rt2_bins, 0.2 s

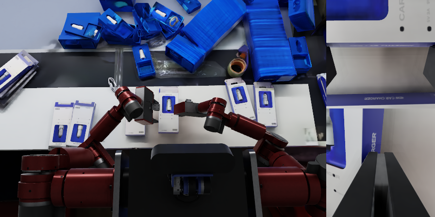R 336 -22 65, 11 46 -88, 3 -89 -46, 0. L 343 100 66, 0 -40 -91, -100 2 0, 78. Camera -16 48 1285, 29 1 -96, -1 -100 -1

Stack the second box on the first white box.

0 128 137 128 128 128 128 255 128 138 128 128 128 128 0
